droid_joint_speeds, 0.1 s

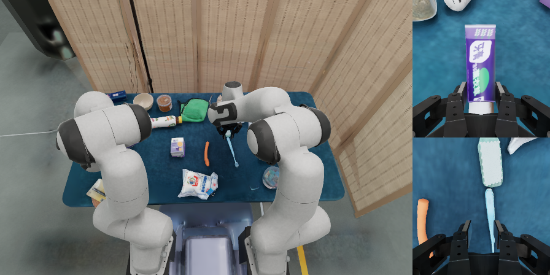R joints 17 23 0 -121 2 134 -38, 506 -88 80, -18 -3 -98, 15 -99 0, 31. L joints -14 19 50 -143 -73 135 95, 401 469 76, 37 -33 -87, -67 -74 0, 36. Camera -148 27 1128, 52 0 -85, 3 -100 2

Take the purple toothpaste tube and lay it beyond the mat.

[-0.03, 0.02, 0.00, -0.02, -0.06, 0.10, -0.13, 0.64, 0.07, 0.08, -0.04, 0.04, -0.11, -0.02, 0.05, 1.00]
